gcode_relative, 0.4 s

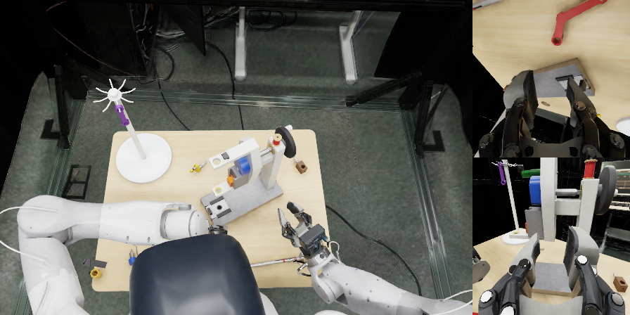R 351 -209 261, 79 54 29, 56 -83 0, 31. L 304 -19 126, 11 -35 -93, 10 94 -34, 37. Camera 17 -44 1255, 44 -3 -90, -1 -100 2

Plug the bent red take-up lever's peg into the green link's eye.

T1 G91 G1 X0.0 Y0.0 Z0.0 A0.0 B0.0 C0.0 S30.8
T2 G91 G1 X-1.3 Y-15.2 Z-50.4 A3.5 B-5.0 C-6.6 S37.6
